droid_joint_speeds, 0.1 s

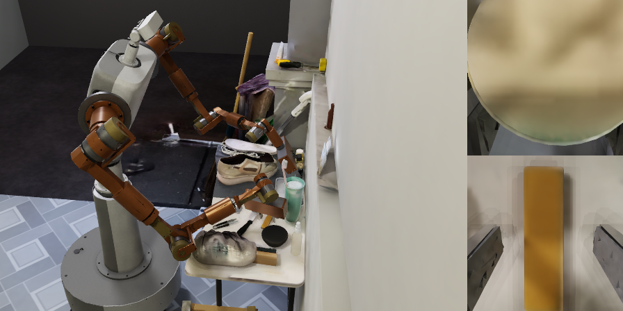R joints 153 -85 -98 -75 33 95 -44, 501 -117 26, 11 36 -93, 96 -29 0, 46. L joints 25 97 -58 -71 6 86 -56, 616 163 47, 53 5 -85, 11 -99 1, 34. Camera 519 -1561 1300, -9 82 -56, 99 10 0

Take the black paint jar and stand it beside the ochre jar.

[-0.03, -0.09, 0.11, 0.04, -0.12, -0.01, -0.09, 0.47, -0.03, -0.14, 0.24, 0.02, -0.20, -0.07, -0.20, 1.00]
